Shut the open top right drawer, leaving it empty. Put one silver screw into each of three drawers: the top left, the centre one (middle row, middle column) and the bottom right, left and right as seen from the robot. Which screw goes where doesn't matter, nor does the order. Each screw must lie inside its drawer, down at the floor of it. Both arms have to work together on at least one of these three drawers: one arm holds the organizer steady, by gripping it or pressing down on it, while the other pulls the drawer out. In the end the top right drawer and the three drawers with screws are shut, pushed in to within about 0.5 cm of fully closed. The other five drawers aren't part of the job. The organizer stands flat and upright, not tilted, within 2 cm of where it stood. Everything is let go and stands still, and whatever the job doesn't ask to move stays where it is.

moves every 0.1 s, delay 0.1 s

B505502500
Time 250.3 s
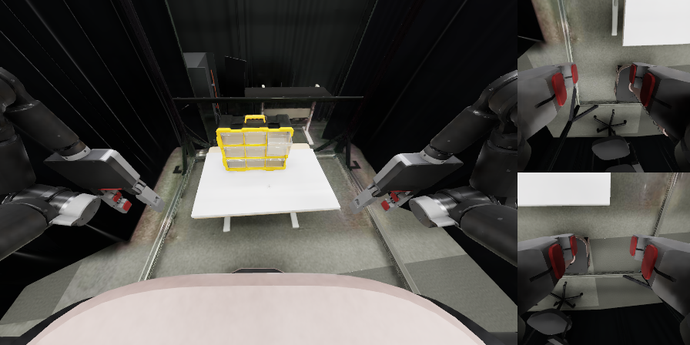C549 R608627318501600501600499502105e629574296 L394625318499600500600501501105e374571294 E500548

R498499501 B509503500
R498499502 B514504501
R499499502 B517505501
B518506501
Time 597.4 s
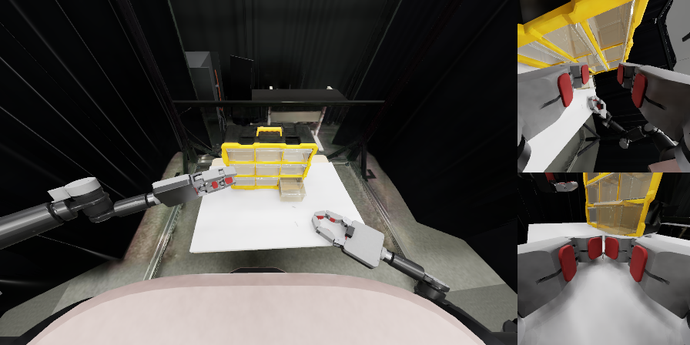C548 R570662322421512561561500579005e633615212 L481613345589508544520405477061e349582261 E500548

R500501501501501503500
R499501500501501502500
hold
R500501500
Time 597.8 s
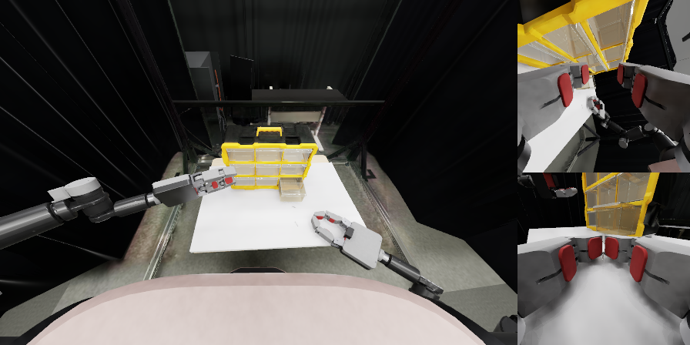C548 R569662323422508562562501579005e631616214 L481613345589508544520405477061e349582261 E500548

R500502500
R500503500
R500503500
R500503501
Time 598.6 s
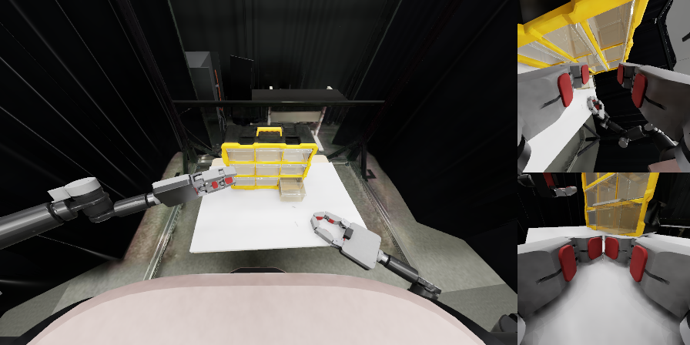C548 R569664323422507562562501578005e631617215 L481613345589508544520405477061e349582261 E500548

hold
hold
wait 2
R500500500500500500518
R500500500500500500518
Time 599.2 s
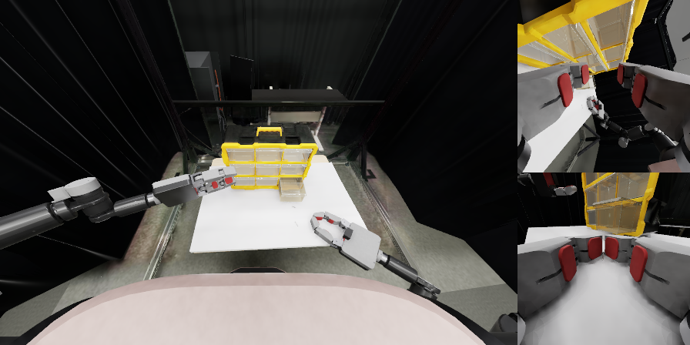C548 R569664323422507562562501578010e631617215 L481613345589508544520405477061e349582261 E500548

R500501500500500500506
hold
hold
hold
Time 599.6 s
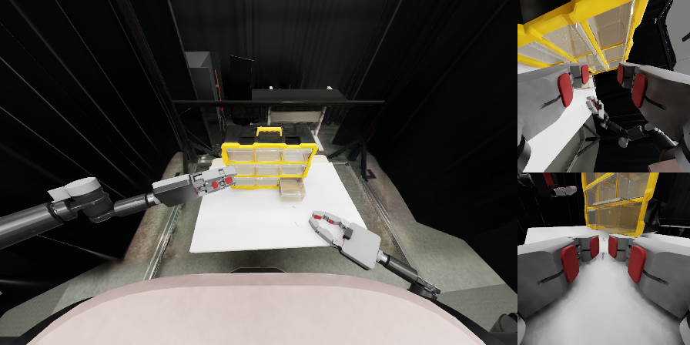C548 R569664323422507562562501578021e631617216 L481613345589508544520405477061e349582261 E500548

hold
hold
hold
hold
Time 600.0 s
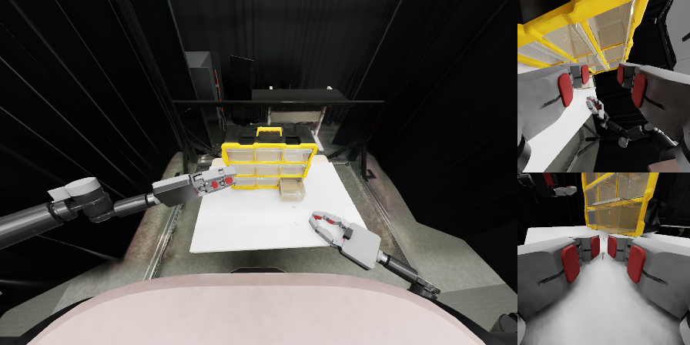C548 R569664323422507562562501578021e631617215 L481613345589508544520405477061e349582261 E500548

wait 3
R502499499
R503498498
R503499498
R503500497
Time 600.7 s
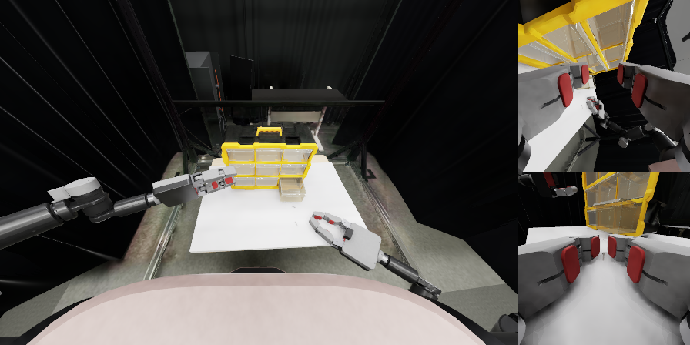C548 R570664322422507562562501579021e631617215 L481613345589508544520405477061e349582261 E500548

R503500497
R502501498
R502501498
R502500498
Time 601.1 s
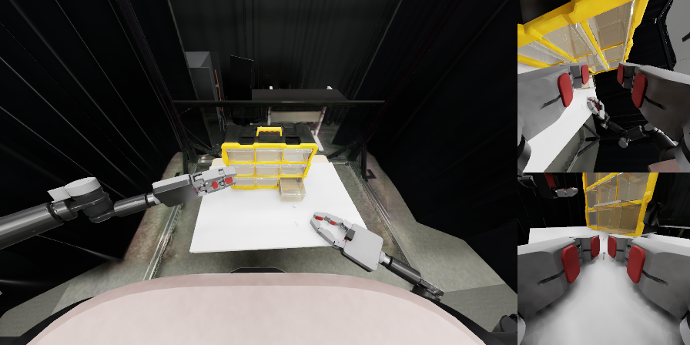C548 R570663321422507562562501579022e631617215 L481613345589508544520405477061e349582261 E500548

R502500498
R502501499e495503502
R502501499e495503502
R502500499
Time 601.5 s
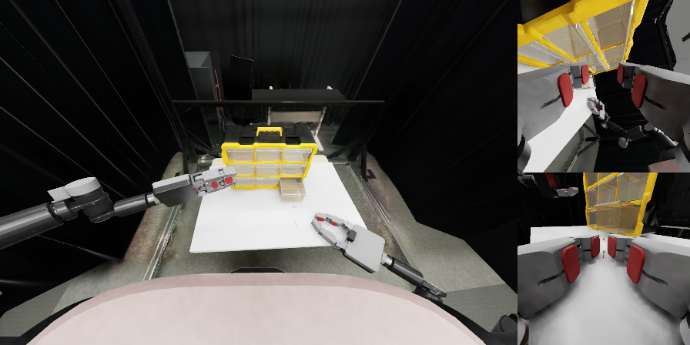C548 R572664320422507562562500579021e631617214 L481613345589508544520405477061e349582261 E500548

R502500499
R501502499
R500503499
R500503500
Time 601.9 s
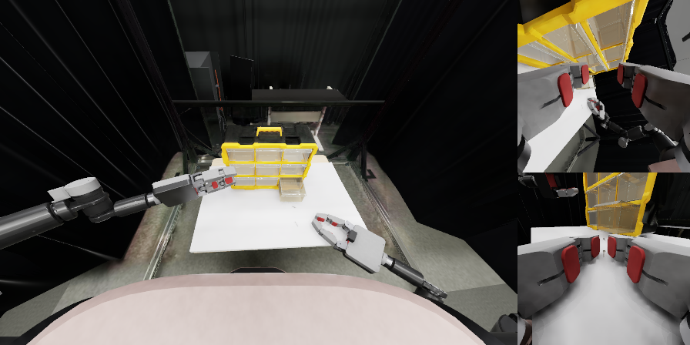C548 R572664320422507562562501579022e631617215 L481613345589508544520405477061e349582261 E500548

R500502500
R501503500
R500503500
hold
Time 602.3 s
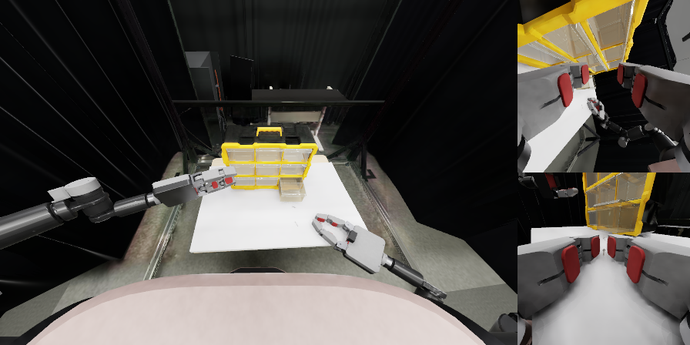C548 R572664320422507562562502578021e631617215 L481613345589508544520405477061e349582261 E500548

hold
hold
hold
R500501500500500500486
R500501500500500500486
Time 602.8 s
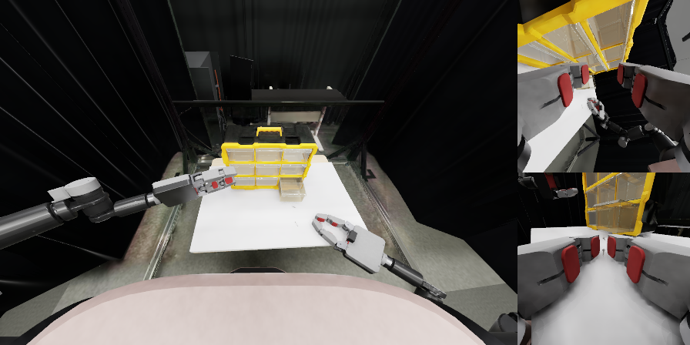C548 R572664320422506562562502578015e631617215 L481613345589508544520405477061e349582261 E500548

hold
R501501500500500500507
hold
hold
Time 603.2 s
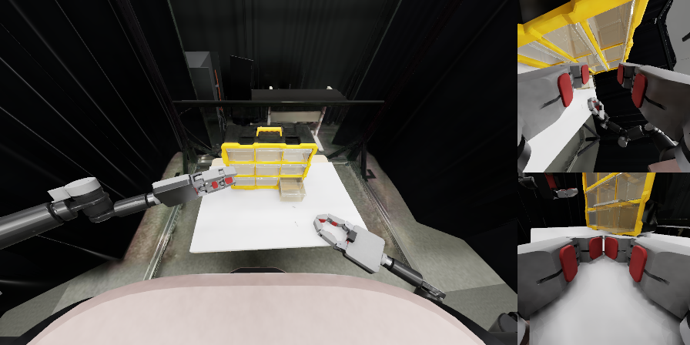C548 R572664320422506562562502578005e631617216 L481613345589508544520405477061e349582261 E500548

R500501500500500500505
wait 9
R500499500
R500498500
R500498500
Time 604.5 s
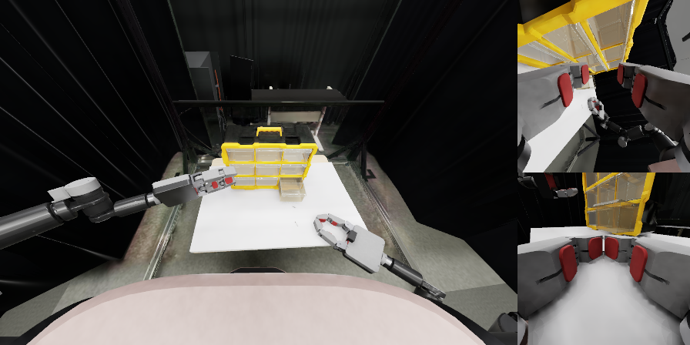C548 R572664320422506562562501578004e631617216 L481613345589508544520405477061e349582261 E500548

R500498500
R500496500
R500495500
R500495500
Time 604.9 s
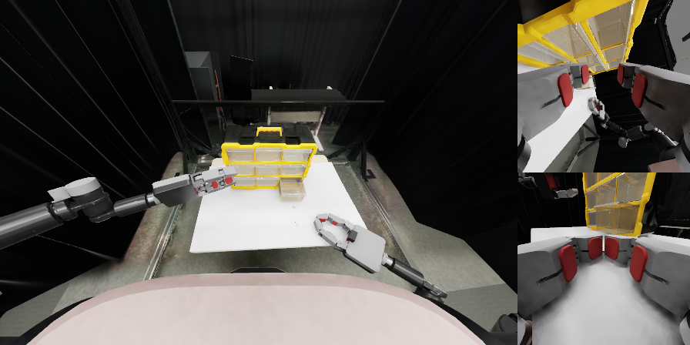C548 R572663320422507562562501578004e631617214 L481613345589508544520405477061e349582261 E500548

R500495500
R500497500
R500500499
hold
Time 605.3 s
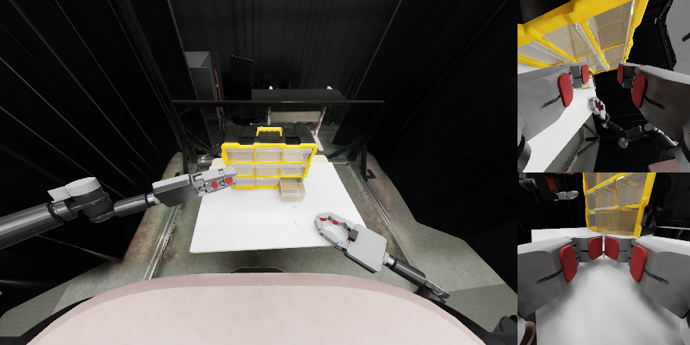C548 R572661320422507562562501578004e631616213 L481613345589508544520405477061e349582261 E500548

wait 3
R500500501500500498500
R500500501500499497500
R500500500499499497500
R501500500498499496500
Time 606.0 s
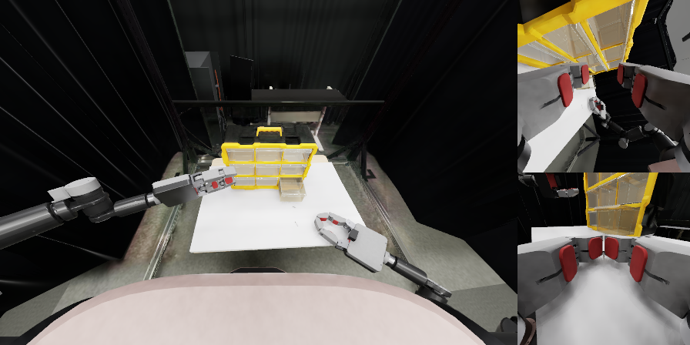C548 R572661320421509561561500579004e632616212 L481613345589508544520405477061e349582261 E500548

R501500500499499495500
R501500501499499495500
R501500501498499495500
R501500500499499495500
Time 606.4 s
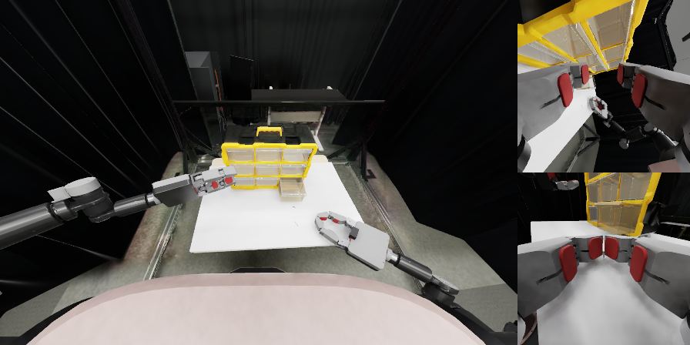C548 R573661320421516560560498580004e634614210 L481613345589508544520405477061e349582261 E500548

R501500500499498494500
R500500501498498494500
R501500501498499494500
R501500500499499494500
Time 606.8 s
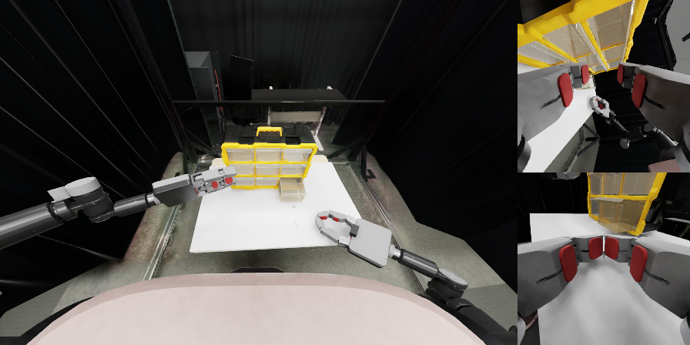C548 R573661321422525557558494581004e637611208 L481613345589508544520405477061e349582261 E500548

R500501500499498494500
R501501500498498495500
R501500501498499495500
R501500501499499494500
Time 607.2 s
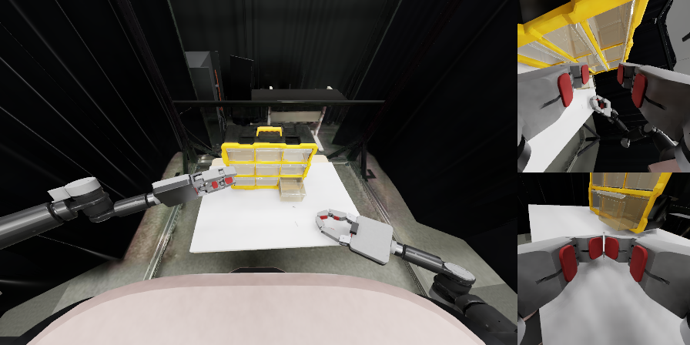C548 R573661321423532555556492583004e640609207 L481613345589508544520405477061e349582261 E500548

R500500500499498494500
R500500500498498494500
R501501501498498494500
R501501500499498494500
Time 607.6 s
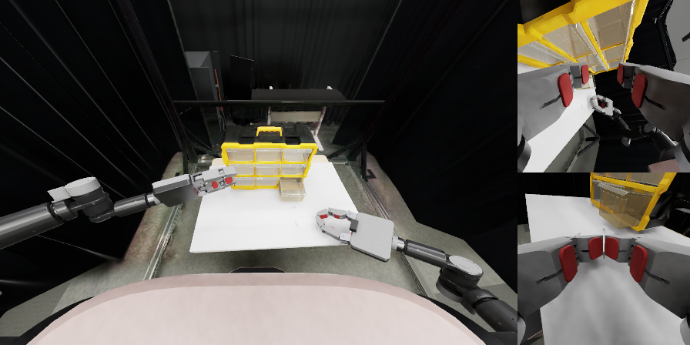C548 R574661322425540553553489584004e645606208 L481613345589508544520405477061e349582261 E500548

R501500501499499494500
R501500500499499495500
R500501500499498495500
R500501500499499495500e515488507
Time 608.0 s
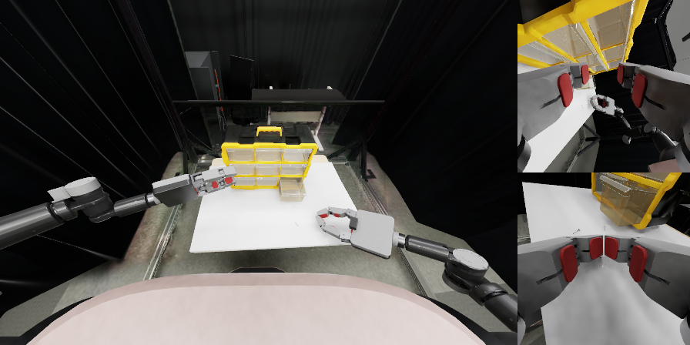C548 R574661322428547551551487585005e649602209 L481613345589508544520405477061e349582261 E500548

R500500500499499496500e513490505
R500501499499499497500
hold
hold
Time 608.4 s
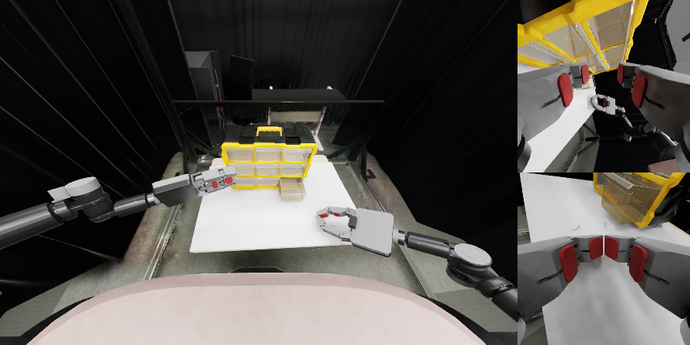C548 R574661322430551549549485586005e653599211 L481613345589508544520405477061e349582261 E500548

hold
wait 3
R500501500499500500505
R500501500500500501505
R501500499501500502505
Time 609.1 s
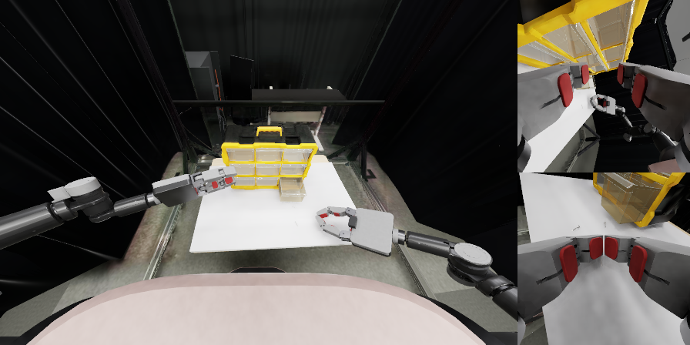C548 R574661322430552549549486586006e653599211 L481613345589508544520405477061e349582261 E500548

R502500499500500503505
R502500499501500504500
R502500500501500505500
R502500500501501506500
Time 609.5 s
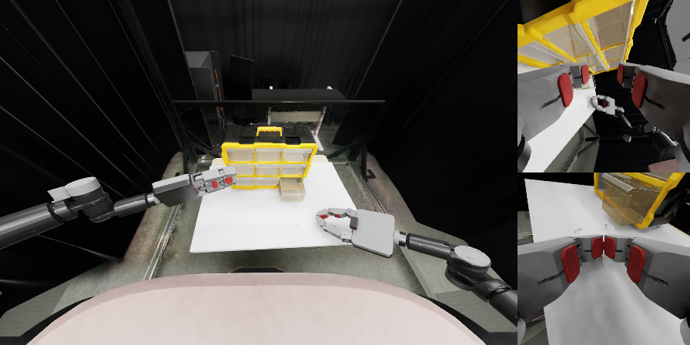C548 R575661321427547549549487586009e651601210 L481613345589508544520405477061e349582261 E500548

R503500500502501506500
R503500499501501507507
R503500499501501507507
R503500500501501506500
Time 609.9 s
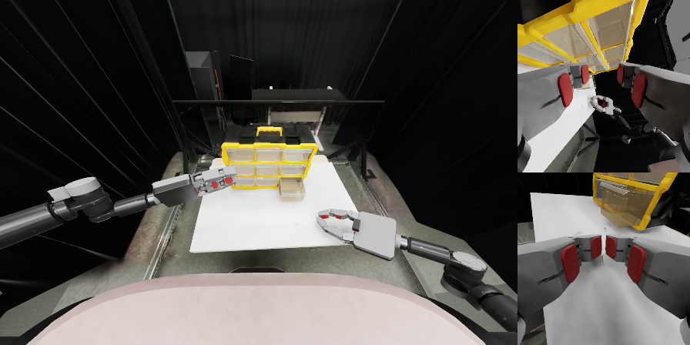C548 R576661321423539550551490585015e647604210 L481613345589508544520405477061e349582261 E500548

R502500500501501506500
R502500499502500506500
R503500499502500506506
R503500500501501506506
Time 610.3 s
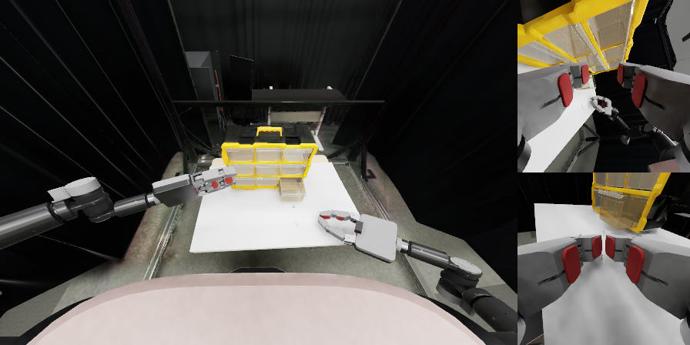C548 R577661320420531552552493585017e644607211 L481613345589508544520405477061e349582261 E500548

R503500500501501506500
R501501500501500504500
R501501500501500503500
R502500500501501505500
